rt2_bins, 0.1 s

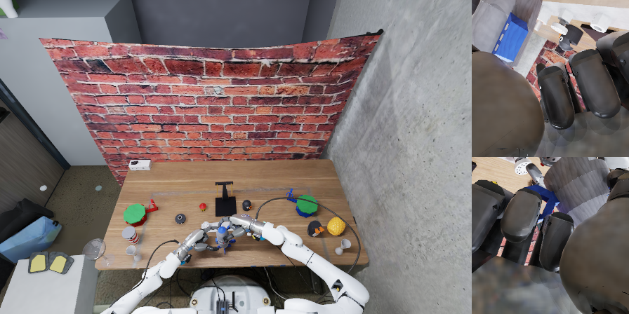R 417 19 201, -24 59 -77, -93 -36 1, 51, tips -71 -134 230, -68 -201 231, -30 -140 134, -6 -137 140, 10 -146 127. L 415 61 107, -5 -87 -50, 100 -4 -2, 90, tips -73 120 218, -75 228 216, -28 153 120, -7 157 116, 12 162 110. Camera -71 -41 1339, 65 0 -76, -2 -100 -1

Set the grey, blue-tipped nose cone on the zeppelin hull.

0 128 127 126 132 130 128 243 128 128 128 128 128 128 128 128 128 128 128 128 128 128 128 128 128 128 128 128 128 6 128 128 128 128 128 128 128 128 128 128 128 128 128 128 128
